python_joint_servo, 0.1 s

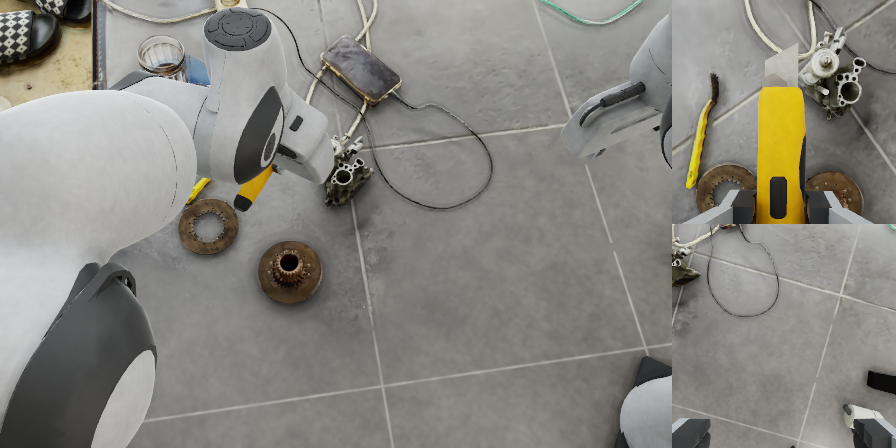R joints -25 -39 -13 -157 -10 119 53, 325 -308 324, 0 0 -100, 22 -97 0, 78. L joints 10 13 13 -131 -7 143 58, 456 116 168, -1 -1 -100, -63 -78 2, 25. Camera 4 106 994, 38 -7 -92, -19 -98 0
right.servo_j([-0.445, -0.684, -0.230, -2.742, -0.168, 2.069, 0.931])
right.gripper.move(0.078)
left.servo_j([0.174, 0.222, 0.235, -2.292, -0.115, 2.497, 1.017])
left.gripper.move(0.025)

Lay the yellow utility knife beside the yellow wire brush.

left.servo_j([0.216, 0.213, 0.261, -2.298, -0.086, 2.499, 1.122])
left.gripper.move(0.000)
